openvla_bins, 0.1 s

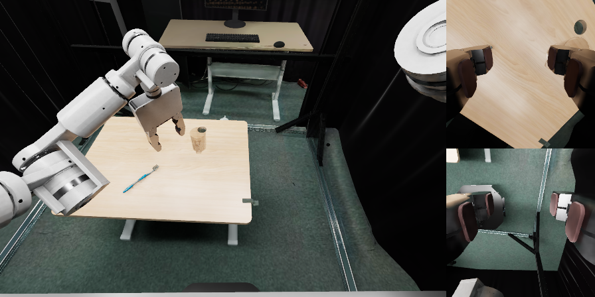R 500 84 384, -3 67 75, 100 3 1, 101. L -224 -39 883, -7 45 89, 77 -54 34, 102. Base. Camera 795, 1 -67 -74

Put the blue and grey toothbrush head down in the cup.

128 128 128 128 128 128 255 120 135 125 126 118 113 254 128 128 128
